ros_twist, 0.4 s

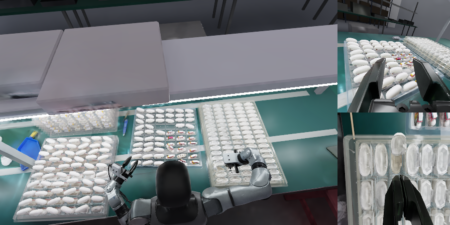R 194 -296 131, 2 42 -91, 100 -6 0, 0. L 252 199 181, 80 -60 2, -59 -78 23, 40. Camera -89 20 1079, 57 -3 -82, -9 -100 -3

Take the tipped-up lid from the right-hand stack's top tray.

right_twist: {linear: {x: 0.000, y: 0.000, z: 0.000}, angular: {x: 0.00, y: 0.00, z: 0.00}}
right_gripper: {position: 0.000}
left_twist: {linear: {x: 0.091, y: -0.229, z: 0.027}, angular: {x: -0.28, y: -0.08, z: -0.54}}
left_gripper: {position: 0.040}
